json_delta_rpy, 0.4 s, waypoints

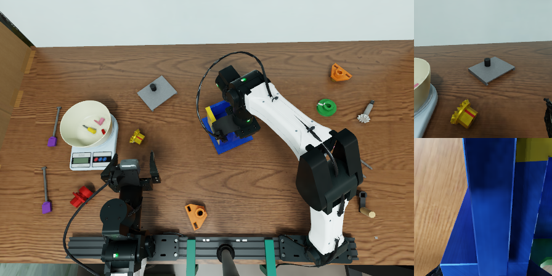R 349 -44 93, -2 -3 -100, 91 41 -3, 25. L 241 263 169, 98 8 -15, 7 -99 -9, 92. Camera 68 33 799, 34 4 -94, 0 -100 -4

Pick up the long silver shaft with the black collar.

{"right": {"position": {"x": -9.0, "y": 2.0, "z": 17.2}, "rotation": {"roll": 0.4, "pitch": -1.2, "yaw": -20.3}, "grip": 0.00}, "left": {"position": {"x": 0.0, "y": 0.0, "z": 0.1}}}
